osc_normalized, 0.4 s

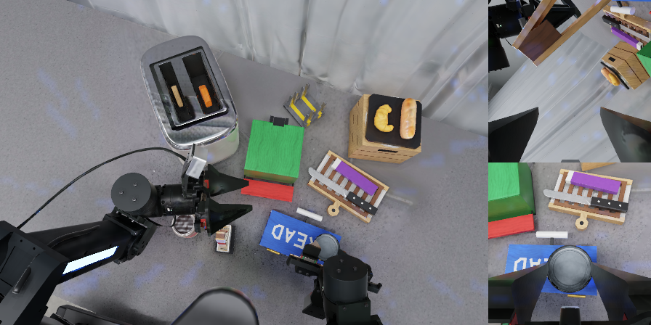R 292 -160 123, 55 6 -83, -5 -99 -10, 53. L 334 28 220, 34 -94 -2, 66 26 -71, 73. Camera 245 5 797, 25 7 -97, 27 -96 0

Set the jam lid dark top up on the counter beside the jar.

[0.068, 0.127, 0.155, 0.351, 0.224, -0.078, 0.71, 0.000, 0.000, 0.000, 0.000, 0.000, 0.000, -0.78]
